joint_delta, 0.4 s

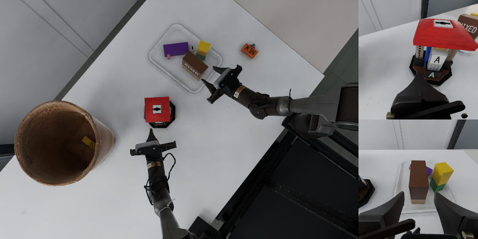R joints 32 99 -31 43 -39 -19, 388 -201 100, 86 -4 -50, -4 -100 0, 58. L joints -17 116 -46 35 -41 -21, 426 96 68, 67 -57 -47, -65 -76 -1, 0. Camera 335 44 938, 5 -6 -100, -77 -64 0

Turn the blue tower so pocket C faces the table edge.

R500500500500500500499 L351464593239468626500
